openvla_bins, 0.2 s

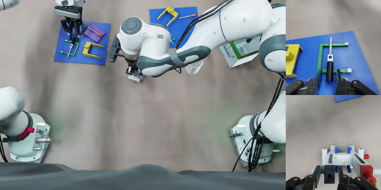R -41 -127 1108, -1 30 95, 31 -90 29, 38. L -365 -300 1256, -17 82 54, -96 -25 7, 31. Camera 1146, 1 -29 -96

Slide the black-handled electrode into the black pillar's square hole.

128 128 128 128 128 128 110 128 128 128 128 128 128 92
